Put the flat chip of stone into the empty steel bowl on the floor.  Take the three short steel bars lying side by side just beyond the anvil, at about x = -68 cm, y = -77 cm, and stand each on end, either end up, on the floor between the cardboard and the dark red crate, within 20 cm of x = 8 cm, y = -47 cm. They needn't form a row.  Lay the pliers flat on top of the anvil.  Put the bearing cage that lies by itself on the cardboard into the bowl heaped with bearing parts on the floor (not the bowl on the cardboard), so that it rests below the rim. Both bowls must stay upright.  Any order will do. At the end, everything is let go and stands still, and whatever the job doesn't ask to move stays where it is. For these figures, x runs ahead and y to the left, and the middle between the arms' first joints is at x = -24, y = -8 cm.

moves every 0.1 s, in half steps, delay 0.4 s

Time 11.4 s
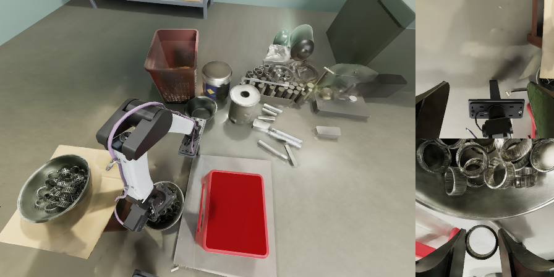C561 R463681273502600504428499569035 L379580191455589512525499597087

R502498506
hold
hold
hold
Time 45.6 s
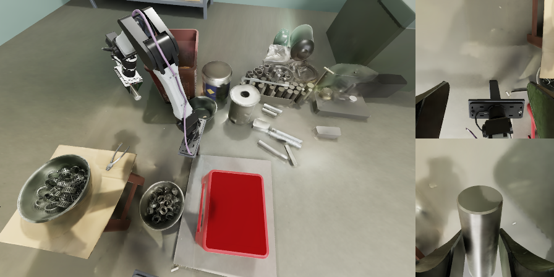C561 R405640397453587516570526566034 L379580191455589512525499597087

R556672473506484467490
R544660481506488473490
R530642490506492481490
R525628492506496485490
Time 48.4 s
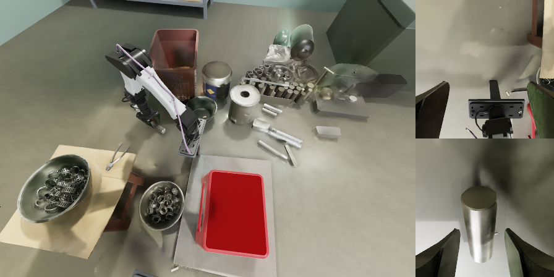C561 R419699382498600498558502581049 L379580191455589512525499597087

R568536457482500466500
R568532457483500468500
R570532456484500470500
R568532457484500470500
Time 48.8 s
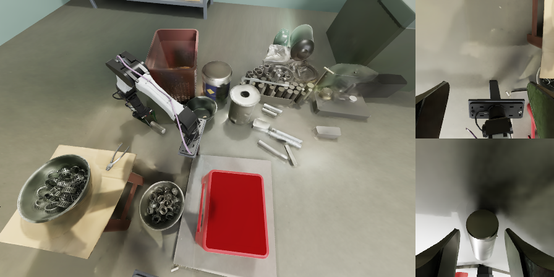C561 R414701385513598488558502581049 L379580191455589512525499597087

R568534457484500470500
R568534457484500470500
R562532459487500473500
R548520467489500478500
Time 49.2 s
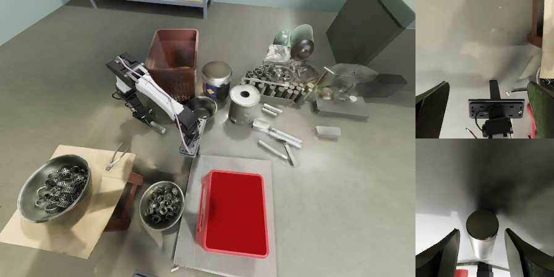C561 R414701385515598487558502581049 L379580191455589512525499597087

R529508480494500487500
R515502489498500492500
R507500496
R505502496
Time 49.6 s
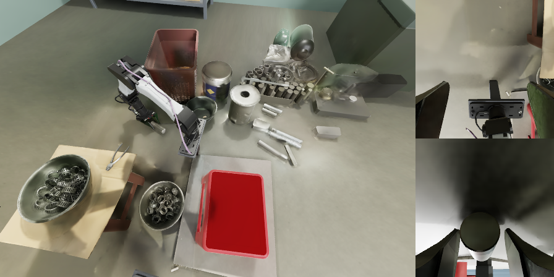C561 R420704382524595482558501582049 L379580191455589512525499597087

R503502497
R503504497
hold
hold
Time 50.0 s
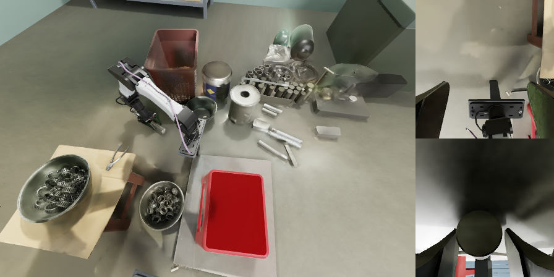C561 R422704380528594481557500582049 L379580191455589512525499597087

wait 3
R500502500
R496502501
R494506502
R492512502
R490512503
R488510508
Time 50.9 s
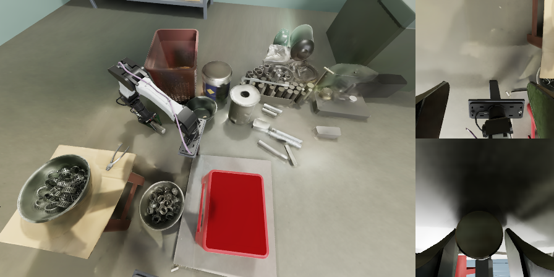C561 R423705380528594481558500582049 L379580191455589512525499597087

R486510509
R486510509502500506500
R486510509502500506469
R486508509502500506469
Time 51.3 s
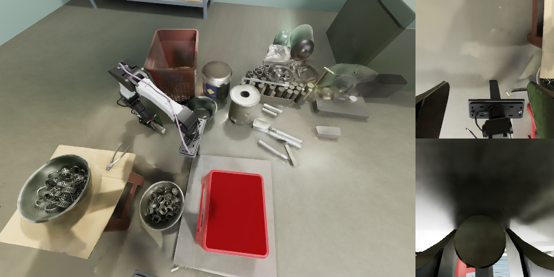C561 R424706379530593480557499582049 L379580191455589512525499597087

R484508509502500506481
R486508509502500506485
R488498508502500506485
R491488505501500504485
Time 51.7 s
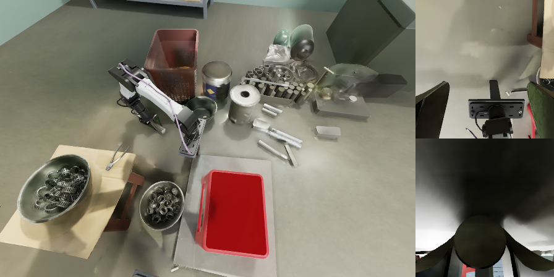C561 R424706379531593479557499582035 L379580191455589512525499597087

R491460505
R493432504
R483396512506500511490
R471362520510500518490
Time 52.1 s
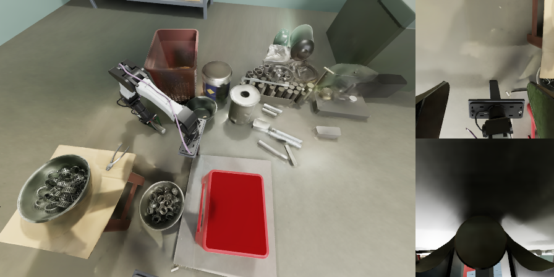C561 R424706379531593479558499582034 L379580191455589512525499597087

R445336539524500536490
R421324555536500553490
R407328564546500569490
R403342570553500577490
R403354563554500581490
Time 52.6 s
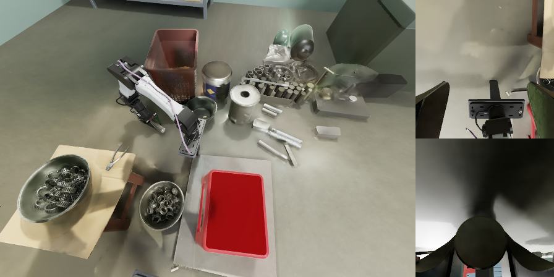C561 R423701379526595482558499582034 L379580191455589512525499597087

R398358563555498585490
R380366550555494589490
R357366540557490597490
R333374517556484601490
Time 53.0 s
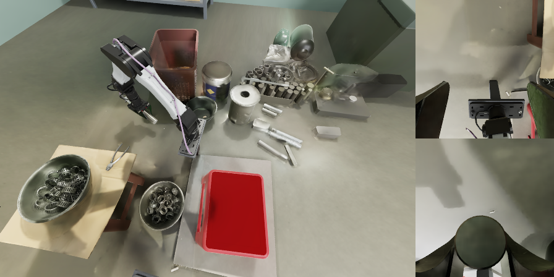C561 R413682386498600502558500582034 L379580191455589512525499597087

R313376502556480608490
R305372495554478613490
R300360492553478617490
R300356492552478620490
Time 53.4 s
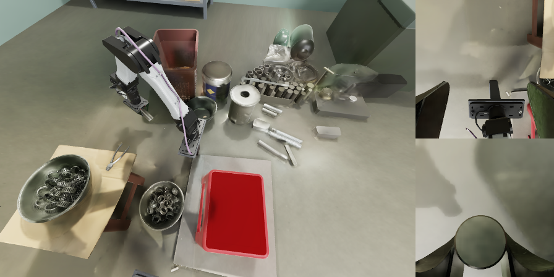C561 R408675386472594519555500583034 L379580191455589512525499597087

R300358486550476620490
R320380477544476610490
R336392468541476600490
R363400473532480584490
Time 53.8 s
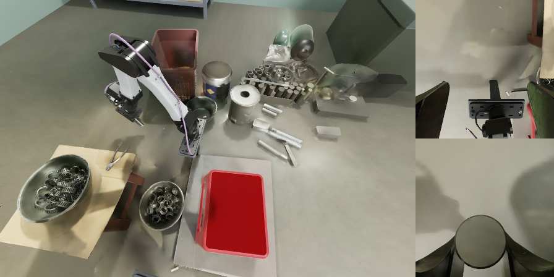C561 R394676377445579526544501590034 L379580191455589512525499597087

R384400486526484572490
R394372512524492568490
R394350529524496568490
R391340534522498568490
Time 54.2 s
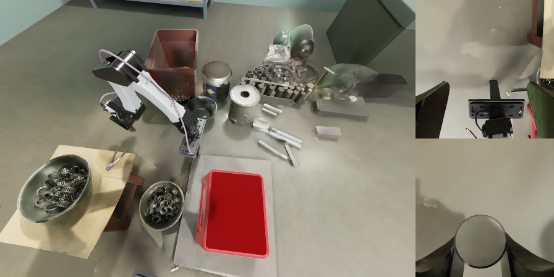C561 R382683369427564524533502594034 L379580191455589512525499597087

R396342536522498567490
R400346535521498565490
R402348534521498565490
R402350530521498563490
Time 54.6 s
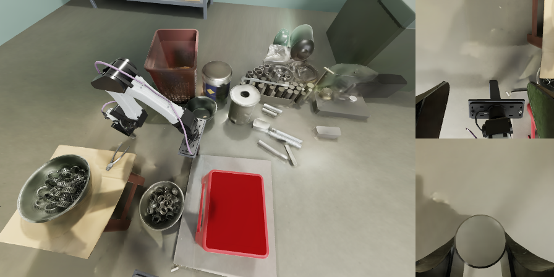C561 R381688364425563521529502596034 L379580191455589512525499597087

R408358528519498559490
R416366526517498553490
R427380522514500550490
R441402519512500542490
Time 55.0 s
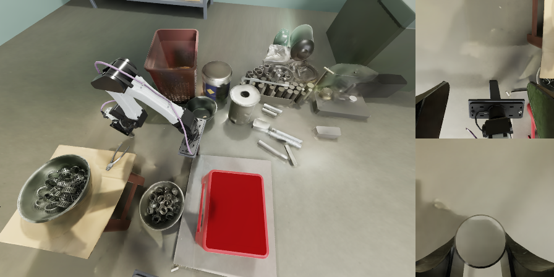C561 R379686364422559522528501596034 L379580191455589512525499597087

R458428514509500533490
R473454509506500523490
R482466508506500517490
R484470508505500515490
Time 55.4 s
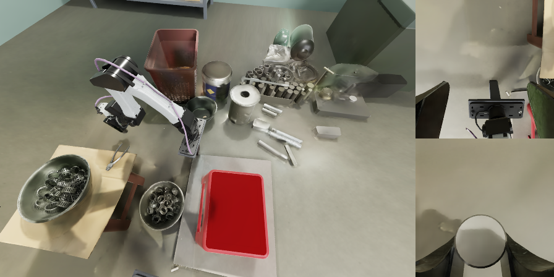C561 R372676366416548524527500596034 L379580191455589512525499597087

R487474506504500513490
R490480503504500511490
R494488502502500508490
R497496499
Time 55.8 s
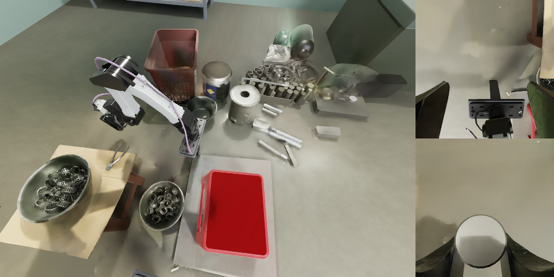C561 R369672367412541525527500596034 L379580191455589512525499597087

R501504497
R504508499
R506508498
R506508498
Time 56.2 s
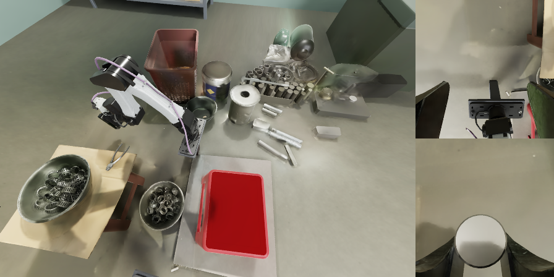C561 R367668368410536526527500596034 L379580191455589512525499597087

R504508499
R504508499
R504508499
R503508497
R504508499
R501512497
R501518497
R501542497
R501564497497500497490
R503592497496500493490
R505604496495500491490
R501588497496500493490
R497570499
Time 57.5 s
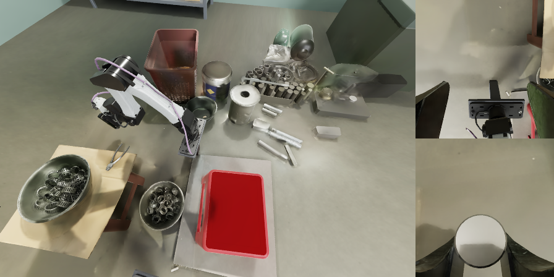C561 R367669368410534526527500596034 L379580191455589512525499597087

R494548500
R492538501
R496534499499500503490
R499536498
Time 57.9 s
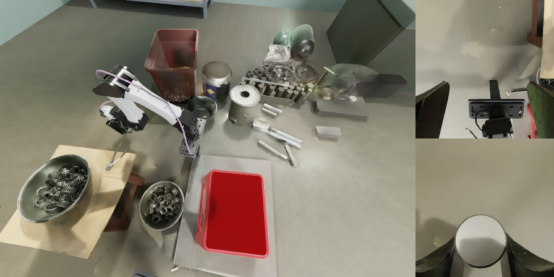C561 R369685368412541525527500596034 L379580191455589512525499597087

R501536497
R504534499
R506528498
R505526496
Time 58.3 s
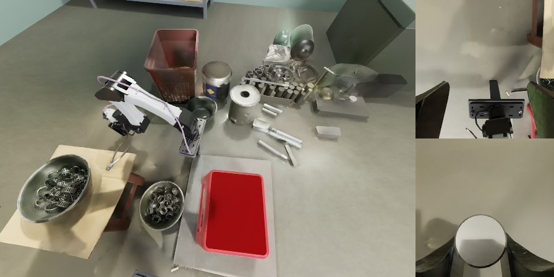C561 R369689368412540525527500596034 L379580191455589512525499597087

R508526498496500495527
R508526498496500495527
R515538495494500489521
R542578486490500470500
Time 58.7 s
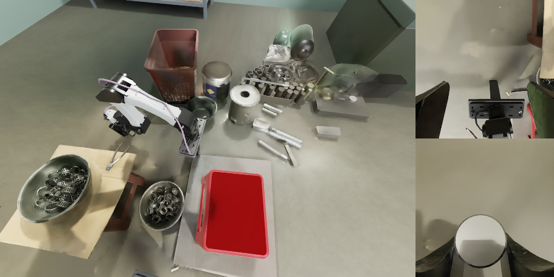C561 R368691368411539525527500596034 L379580191455589512525499597087

R565596481485500454500
R579600476483500449500
R611592468478500433500
R634574460477500423500
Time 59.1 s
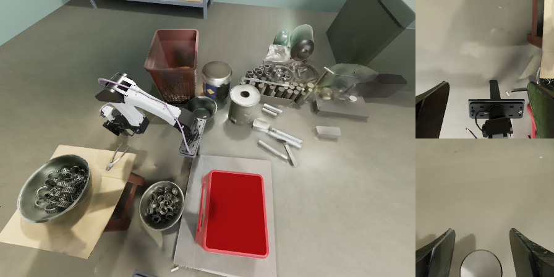C561 R362682370407525527527500596059 L379580191455589512525499597087

R649530462474504420500
R658504463473506418500
R661494479469514418500
R664496494464522417500
